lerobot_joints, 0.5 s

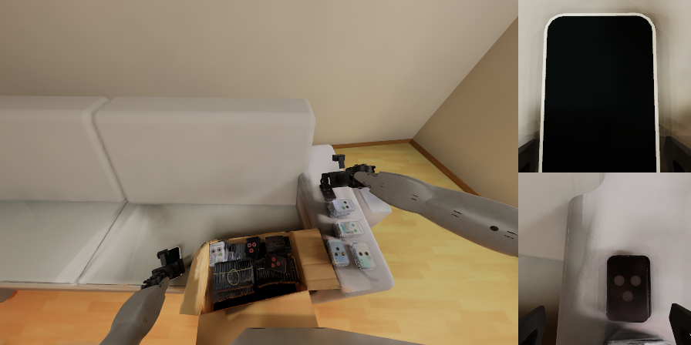R joints -54 -62 75 104 -104 -32 -41, 626 -275 379, 56 7 -82, 12 -99 0, 89. L joints -24 33 -3 -81 52 24 -17, 347 502 13, 46 19 -87, 37 -93 -1, 89. Torso joints -244. Base. Camera 158 59 971, 66 0 -75, 0 -100 0
{"right_j1.pos": -54.0, "right_j2.pos": -62.4, "right_j3.pos": 75.4, "right_j4.pos": 104.3, "right_j5.pos": -103.5, "right_j6.pos": -31.9, "right_j7.pos": -41.4, "right_grip.pos": 99, "left_j1.pos": -24.1, "left_j2.pos": 32.6, "left_j3.pos": -3.0, "left_j4.pos": -80.5, "left_j5.pos": 51.6, "left_j6.pos": 24.1, "left_j7.pos": -17.2, "left_grip.pos": 99, "t1.pos": -244.1, "forward.pos": 0.0, "left.pos": 0.0, "turn_left.pos": 0.0}

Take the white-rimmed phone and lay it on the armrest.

{"right_j1.pos": -54.0, "right_j2.pos": -62.4, "right_j3.pos": 75.4, "right_j4.pos": 104.3, "right_j5.pos": -103.5, "right_j6.pos": -31.9, "right_j7.pos": -41.4, "right_grip.pos": 100, "left_j1.pos": -24.2, "left_j2.pos": 32.6, "left_j3.pos": -2.9, "left_j4.pos": -80.7, "left_j5.pos": 51.6, "left_j6.pos": 24.1, "left_j7.pos": -17.2, "left_grip.pos": 50, "t1.pos": -244.1, "forward.pos": 0.0, "left.pos": 0.0, "turn_left.pos": 0.0}
